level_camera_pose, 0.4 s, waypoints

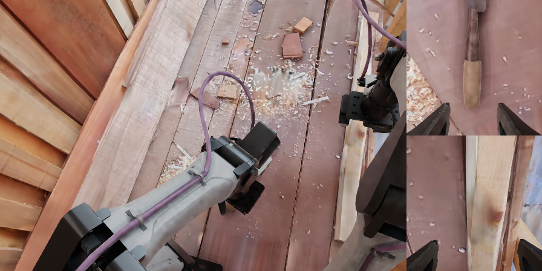R 288 653 295, 1 100 4, 96 0 -28, 67. L -9 657 140, 2 100 2, 80 0 -60, 39. Camera 723, -12 91 40, 99 13 0
R572663324501600504596500472067 L498664285502600502580500440039

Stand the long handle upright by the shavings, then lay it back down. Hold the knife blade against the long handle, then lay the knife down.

R574680322500600502596500471066 L498679286500600499579500439038
